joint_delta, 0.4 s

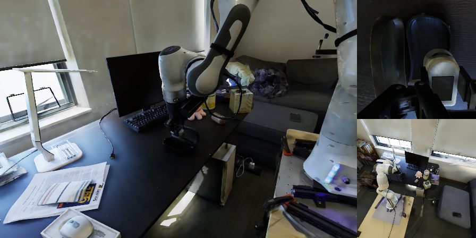R joints -11 19 19 -131 -35 149 42, 530 57 115, 7 -19 -98, 8 98 -19, 34. Camera 154 625 504, 50 -75 -44, -85 -53 -5

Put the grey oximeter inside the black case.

R507492495495475503515466
